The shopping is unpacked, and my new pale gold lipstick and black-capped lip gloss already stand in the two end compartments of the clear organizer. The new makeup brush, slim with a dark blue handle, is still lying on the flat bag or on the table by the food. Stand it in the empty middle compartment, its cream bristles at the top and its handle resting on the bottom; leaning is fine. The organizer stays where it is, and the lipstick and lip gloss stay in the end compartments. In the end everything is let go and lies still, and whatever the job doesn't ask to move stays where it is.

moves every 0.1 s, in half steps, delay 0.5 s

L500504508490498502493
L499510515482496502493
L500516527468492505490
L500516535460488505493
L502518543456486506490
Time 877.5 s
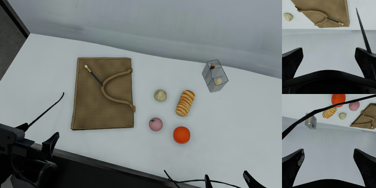C565 R559648260494551586401504490100 L425651292525557578404504527100

L500520545456484504493
L499522549458482505490
L500522553458482505493
L504524561460480503490
L503526567460480505493
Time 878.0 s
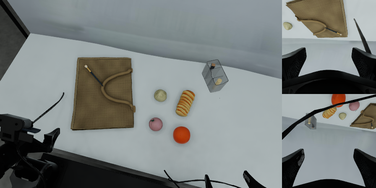C565 R559648260494551586401504490100 L425655296519574565403506522084

L503530575462478505489
L502534580463476506493
L502524561477482505500
L502526561480482504493
L501530567480480504493
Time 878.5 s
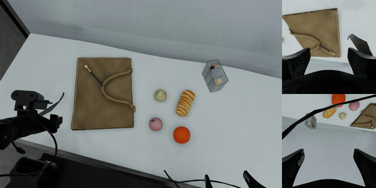C565 R559648260494551586401504490100 L425661306509592539400507507068

L503532575480480504500
L502536580483478506493
L502538582487478505493
L501540584489476505500
L500528562493482504500
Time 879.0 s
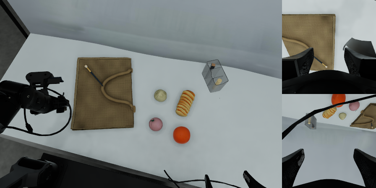C565 R559648260494551586401504490100 L426667318502598519400503493055

L500528562495482503493
L501532567497482505493
L502538580497478505500
L501528559499484504500
L502530561501484504493
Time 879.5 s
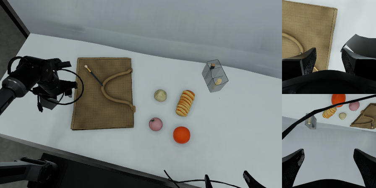C565 R559648260494551586401504490100 L426676333496600506402498479048

L501532567501482504493
L502540580501478504500
L499530560503484503500
L499530560505484503493
L501532567505482503493
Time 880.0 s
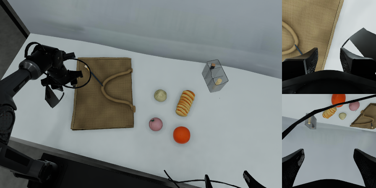C565 R559648260494551586401504490100 L427682345493600503405494468038

L502540582507478503500
L499530560505484503500
L499532560507484503500
L499534566509482502500
L502540580511480502500
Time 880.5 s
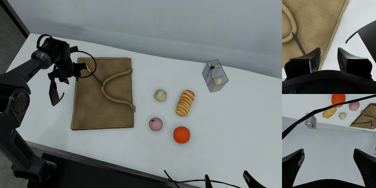C565 R559648260494551586401504490100 L428689358490600502410492457029

L499530558508484500500
L499530560508484500500
L500532562511484502500
L501534566511484502500
L499532558511484502500
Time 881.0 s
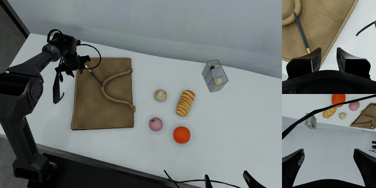C565 R559648260494551586401504490100 L428697371489599505416493447029

L499520539506490501500
L499516531506492501500
L498514529506492501500
L498516529506492501500
L500514527506494501500
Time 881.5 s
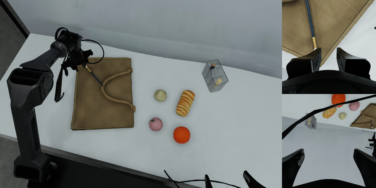C565 R559648260494551586401504490100 L428704382487599509422495438029

L499512523504494501500
L499510521504494501500
L499510521504494501500
L498512519504494499500
L498510517
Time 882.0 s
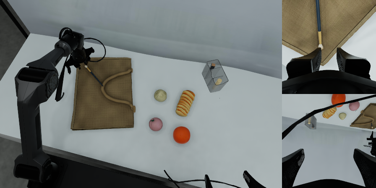C565 R559648260494551586401504490100 L429708387487598511425497434029

L496506511
L497502507
L499500504
L499500506
L499500506
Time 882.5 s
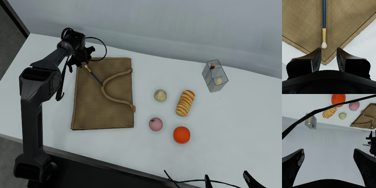C565 R559648260494551586401504490100 L429710390486598513426499432029

L501500504
hold
hold
L514518497502504502500
L525532492504506501500
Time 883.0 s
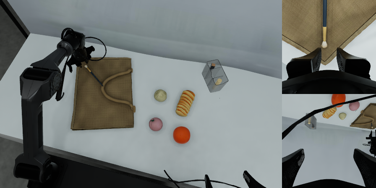C565 R559648260494551586401504490100 L428710391487598513427499432029

L526536490504508501500
L526540488500508500500
L521536491
L514534491
L512532489
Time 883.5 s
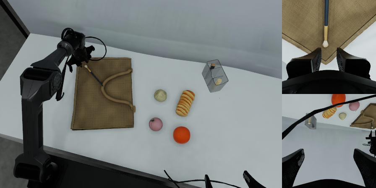C565 R559648260494551586401504490100 L429712391487598515427500432029

L510526491
L508524492
L506522492497504503500
L506522492497504503500
L506520492
